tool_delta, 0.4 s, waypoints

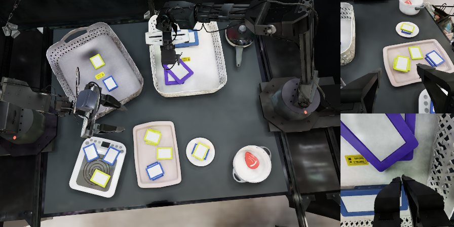R -20 800 482, -2 100 1, -100 -1 -9, 0. L -156 698 186, 90 42 -9, -6 -8 -99, 54. Camera 833, -1 96 28, 100 1 0

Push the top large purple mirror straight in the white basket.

R507481515503502500500 L500500500
